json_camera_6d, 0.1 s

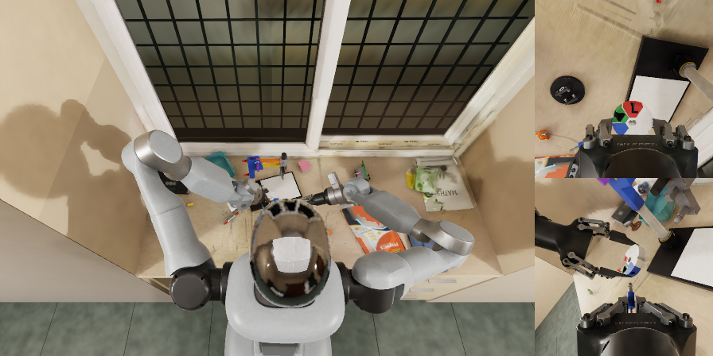R 87 122 1272, -86 26 45, 40 -21 89, 11. L 18 88 1298, 38 12 92, -48 -83 30, 60. Camera 1309, -2 -50 -86
{"right": {"position": [0.087, 0.122, 1.272], "rotation": [-0.326, -0.943, -0.070, 0.402, -0.206, 0.892], "gripper": 0.011}, "left": {"position": [0.018, 0.088, 1.298], "rotation": [-0.794, 0.551, 0.258, -0.476, -0.826, 0.301], "gripper": 0.060}}

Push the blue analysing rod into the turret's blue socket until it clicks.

{"right": {"position": [0.085, 0.119, 1.275], "rotation": [-0.330, -0.942, -0.069, 0.408, -0.208, 0.889], "gripper": 0.000}, "left": {"position": [0.024, 0.090, 1.296], "rotation": [-0.796, 0.546, 0.261, -0.469, -0.829, 0.304], "gripper": 0.018}}
